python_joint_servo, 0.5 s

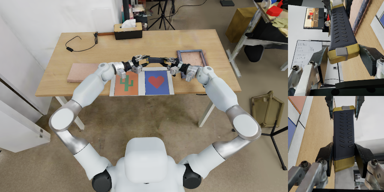R joints -96 -45 63 82 49 39 -10, 652 -128 144, 58 81 -11, 22 -3 97, 32. L joints 111 57 -85 -75 -47 -27 16, 662 -48 146, 46 -87 -16, -23 6 -97, 45. Camera -101 4 886, 55 -1 -84, -4 -100 -2
right.servo_j([-1.679, -0.779, 1.098, 1.426, 0.860, 0.682, -0.177])
right.gripper.move(0.032)
left.servo_j([1.934, 1.000, -1.486, -1.308, -0.823, -0.476, 0.283])
left.gripper.move(0.045)

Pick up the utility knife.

right.servo_j([-1.679, -0.777, 1.099, 1.428, 0.859, 0.683, -0.169])
right.gripper.move(0.056)
left.servo_j([1.935, 1.000, -1.486, -1.308, -0.823, -0.476, 0.283])
left.gripper.move(0.000)
